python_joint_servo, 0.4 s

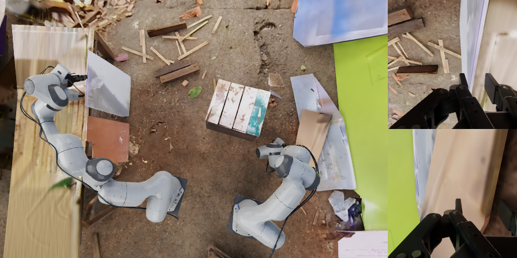R joints -18 68 7 -111 -129 109 82, 499 -520 31, 38 -83 -41, -20 36 -91, 50. L joints -85 -52 116 -67 23 112 25, 492 870 532, 44 -8 -89, -26 94 -21, 28. Camera 287 88 1794, 7 8 -99, 28 -96 -6
right.servo_j([-0.317, 1.189, 0.126, -1.944, -2.245, 1.899, 1.431])
right.gripper.move(0.050)
left.servo_j([-1.484, -0.913, 2.032, -1.170, 0.402, 1.952, 0.441])
left.gripper.move(0.028)

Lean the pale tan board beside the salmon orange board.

right.servo_j([-0.322, 1.183, 0.122, -1.942, -2.249, 1.908, 1.426])
